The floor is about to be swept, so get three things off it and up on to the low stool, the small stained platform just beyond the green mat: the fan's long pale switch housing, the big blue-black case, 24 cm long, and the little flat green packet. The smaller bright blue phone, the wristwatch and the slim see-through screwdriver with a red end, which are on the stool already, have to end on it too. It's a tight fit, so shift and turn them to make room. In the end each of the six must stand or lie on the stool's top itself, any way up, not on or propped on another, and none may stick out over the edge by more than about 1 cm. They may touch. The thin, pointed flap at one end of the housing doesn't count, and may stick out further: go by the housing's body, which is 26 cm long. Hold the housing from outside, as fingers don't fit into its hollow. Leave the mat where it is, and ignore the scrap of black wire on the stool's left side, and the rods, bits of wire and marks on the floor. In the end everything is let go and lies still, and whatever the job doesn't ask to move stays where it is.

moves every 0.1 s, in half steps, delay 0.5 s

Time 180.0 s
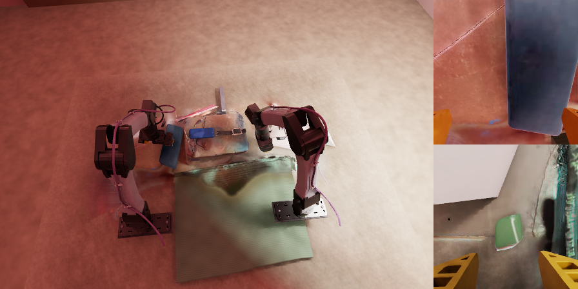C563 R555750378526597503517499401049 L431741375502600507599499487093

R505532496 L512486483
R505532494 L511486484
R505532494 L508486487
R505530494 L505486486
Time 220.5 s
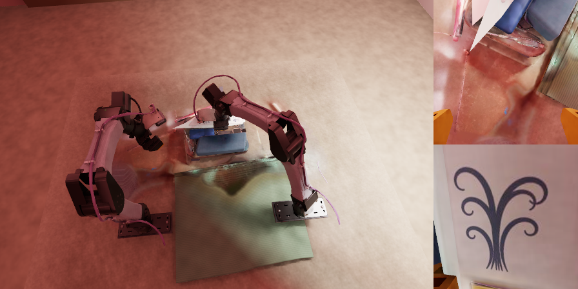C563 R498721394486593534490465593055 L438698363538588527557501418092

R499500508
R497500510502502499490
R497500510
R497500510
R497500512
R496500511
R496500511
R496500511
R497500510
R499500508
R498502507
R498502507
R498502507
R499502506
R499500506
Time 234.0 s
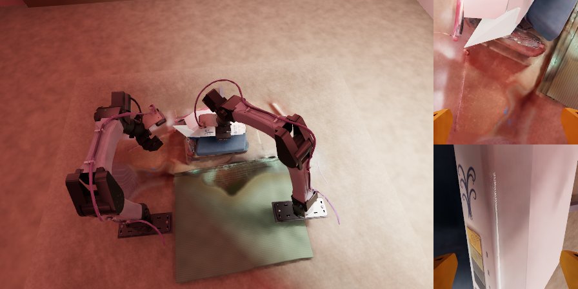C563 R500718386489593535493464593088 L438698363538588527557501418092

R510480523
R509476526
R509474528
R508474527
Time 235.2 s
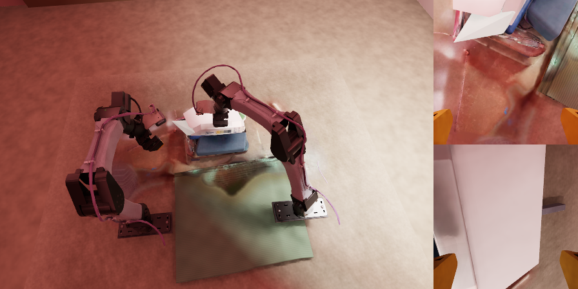C563 R498709397487591539496460592088 L438698363538588527557501418092

R512502496493496498500
R513502498493496498500
R510502497495496496500
R506502495494496499500
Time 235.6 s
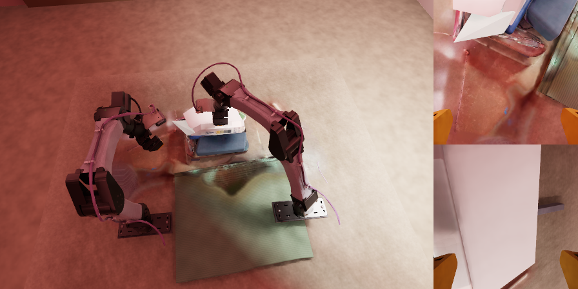C563 R498709398488592538495461592088 L438698363538588527557501418092

R500504493
R495504494
R496502498
hold
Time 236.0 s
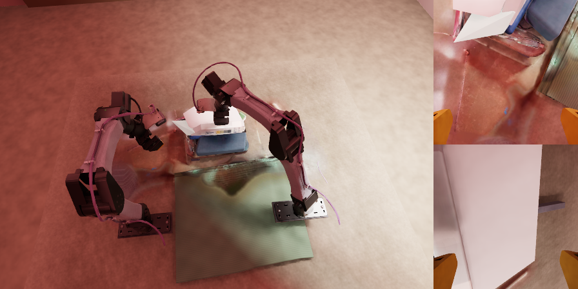C563 R500709398489592537494462592088 L438698363538588527557501418092

hold
hold
hold
R505494484508498504461
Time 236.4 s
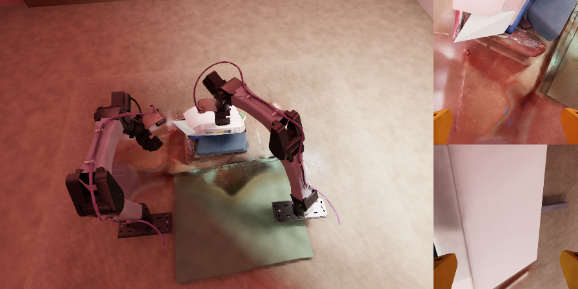C563 R500710397489593535493464593088 L438698363538588527557501418092

R511490469512496509461
R520482447522492516479
R516448445535488526500
R501428454545486536500
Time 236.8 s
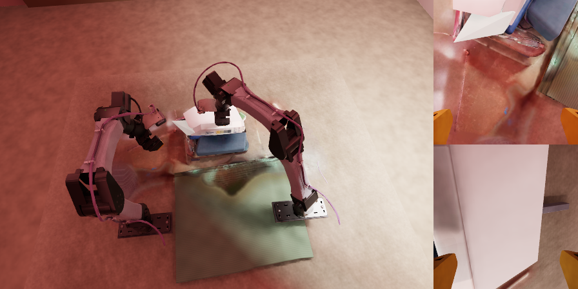C563 R499710397488593534493465593088 L438698363538588527557501418092

R487426467549484541500
R483456478545486536500
R485482484540488533500
R483496490535488529500
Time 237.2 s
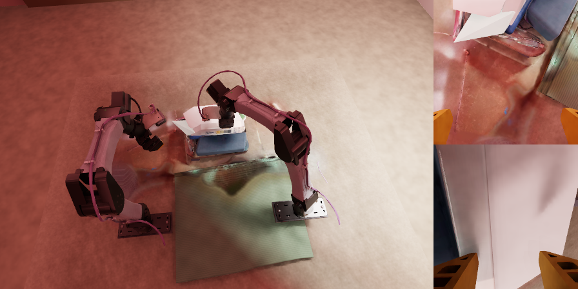C563 R507716389489594533491466593050 L438698363538588527557501418092

R481496495533488530500
R478488501532490529500
R478482504529492528500
R478470507527494525500
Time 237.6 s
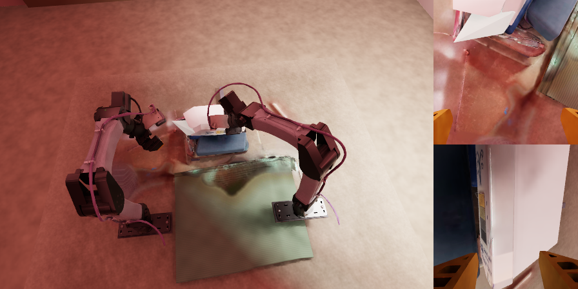C563 R509712382475585547490450586050 L438698363538588527557501418092

R479470509524494522500
R483470508521496521500
R486472505519496518500
R489478506516496515500
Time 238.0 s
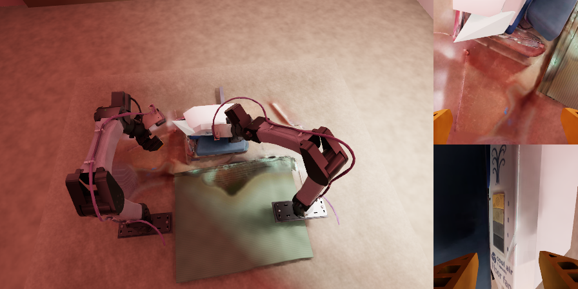C563 R509719380468579552490443582050 L438698363538588527557501418092

R489480508514498512500
R490480507511498512500
R492488506510498510500
R495494506509498508500
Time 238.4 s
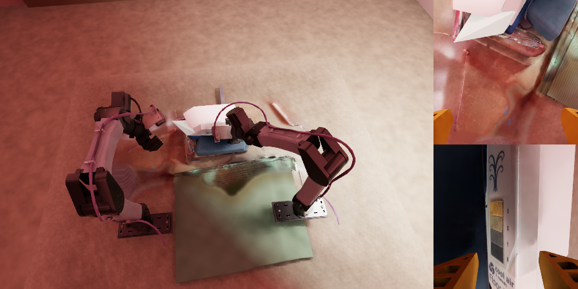C563 R508720381463575555492439579050 L438698363538588527557501418092

R498496507509500508500
R499498506508500507500
R501500502506500505500
R503502500504500505500
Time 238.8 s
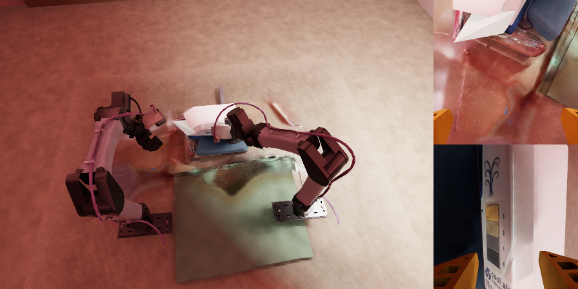C563 R506719381461573556492437577050 L438698363538588527557501418092

hold
R503504500
hold
R500496503
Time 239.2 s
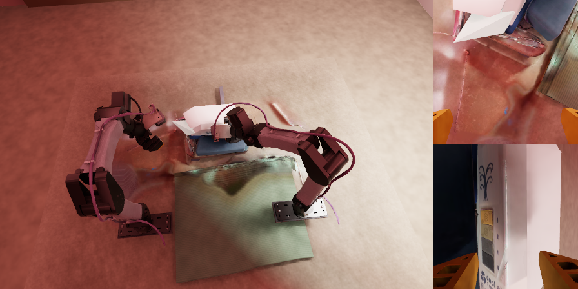C563 R505718382459571557493435576050 L438698363538588527557501418092

R497490502
R497492502
R500494500
hold
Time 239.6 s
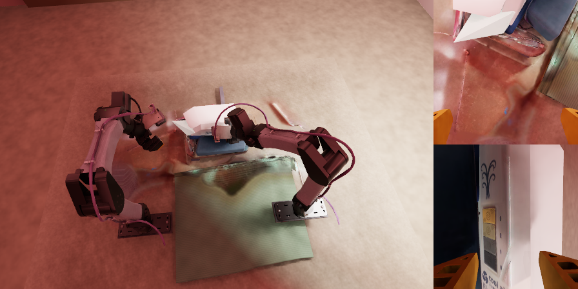C563 R506720382459571557493435576050 L438698363538588527557501418092

hold
hold
hold
hold
